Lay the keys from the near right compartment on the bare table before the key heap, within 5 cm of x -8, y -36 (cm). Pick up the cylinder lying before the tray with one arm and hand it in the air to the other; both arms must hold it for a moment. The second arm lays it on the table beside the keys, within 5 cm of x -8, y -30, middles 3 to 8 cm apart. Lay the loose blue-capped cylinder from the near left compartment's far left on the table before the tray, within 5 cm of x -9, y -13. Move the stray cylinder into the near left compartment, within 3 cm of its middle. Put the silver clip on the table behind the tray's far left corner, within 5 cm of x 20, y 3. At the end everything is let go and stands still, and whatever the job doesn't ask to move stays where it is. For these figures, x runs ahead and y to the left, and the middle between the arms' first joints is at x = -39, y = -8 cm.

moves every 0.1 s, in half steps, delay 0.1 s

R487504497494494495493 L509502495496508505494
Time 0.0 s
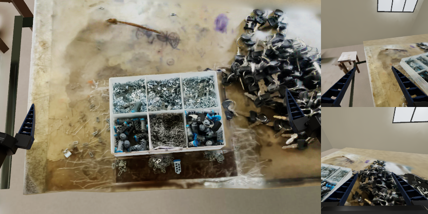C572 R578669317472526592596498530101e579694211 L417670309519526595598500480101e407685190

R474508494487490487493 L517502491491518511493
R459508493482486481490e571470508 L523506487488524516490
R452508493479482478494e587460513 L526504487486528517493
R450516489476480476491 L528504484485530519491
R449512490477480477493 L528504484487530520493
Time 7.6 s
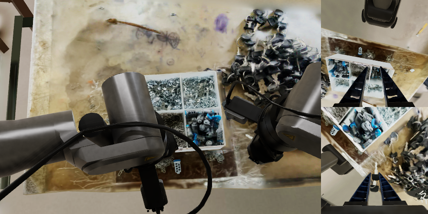C572 R557689285500600500558500582022e604603246 L493684279504600497402503479035e431604259

R547530473500510500490 L547514496506522505500
R541540477500508500490 L556522494505522504500
R529532480498506499490 L542518492502514504500
R513528490 L532518495500506503500
R505530497 L531520496
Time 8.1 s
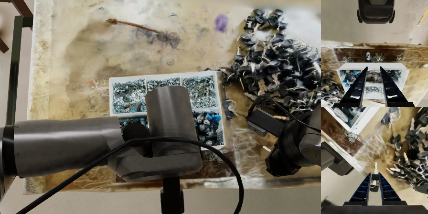C572 R565696281500600500562500578022e611606240 L503688279500600500400500493035e442604261

R505530494 L531520494502502501500
R505524494 L525516494
R504518495e506518502 L521514493500502500500
R502516497e506518502 L517512495
R500510497 L510508497
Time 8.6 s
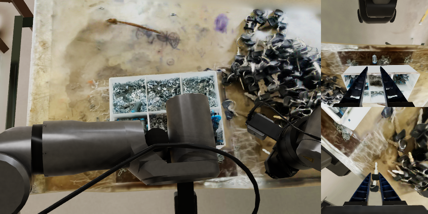C572 R567702280500600500562500578022e611609240 L509691277500600500400500494035e448605262

R498508499 L503504500
R499508502
R500512500
R500514500
R498514499
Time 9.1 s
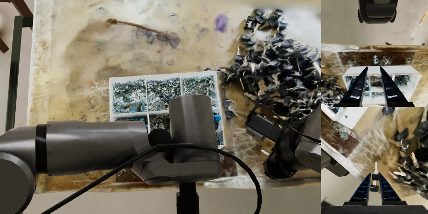C572 R567705280500600500562500578022e612610241 L510692277500600500400500494035e449606262

R500508500500502500522
R501504498500502500522
R501502498500500500519
hold
hold
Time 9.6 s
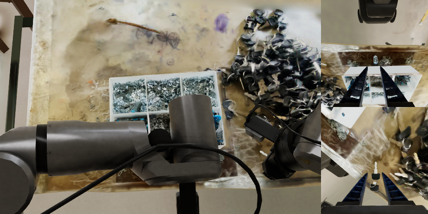C572 R566706280499600500563500578043e612610240 L510692277500600500400500494035e449607262

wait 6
R499474502500500503500 L497518500
R499448502502498504500 L492536501500496500500
R492434507506492512506 L490552497
R491440505506490518506 L494552498500498500500
R496458505507494513500 L497538495
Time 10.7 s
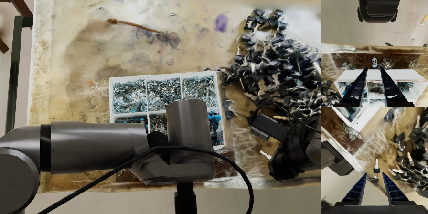C572 R566695279492600501559504581048e614608235 L508701278500600501400500492035e448609263

R493466505508492516505 L498524496
R489468501507488521505 L500518497
R495470503506492518500 L500518497
R498480503504496511500 L501512498
R498482503504496511500 L501506498
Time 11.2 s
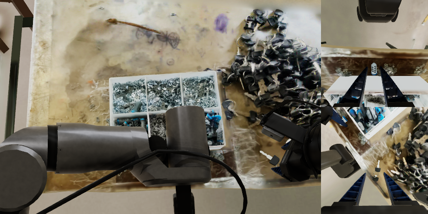C572 R564689279479598504551507586053e618607227 L508705278500600500400500492035e449612264

R495484503504494511500
R498484503504496508500
R496486502504496508500
R496486502503496510500
R498486503503496510500
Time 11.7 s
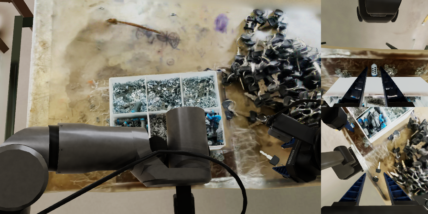C572 R563686279470595506546509588053e620607223 L508706277500600500400500492035e449612264

R499490504502498507500
R500494503 L500500500500500500466
L500500500500500500466
L500500500500500500479
L500500500500500500486
